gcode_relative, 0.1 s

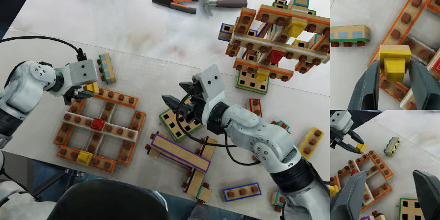R 329 2 207, 42 84 -36, 80 -52 -28, 54. L 330 235 109, 36 -32 -87, -86 -48 -18, 30. Camera 90 -33 687, 37 9 -92, 24 -97 0

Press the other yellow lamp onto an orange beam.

T1 G91 G1 X-0.3 Y-13.6 Z-1.1 A-0.1 B-0.5 C-2.2 S55.6
T2 G91 G1 X1.1 Y-1.6 Z-2.1 A1.6 B1.3 C-1.5 S0.0
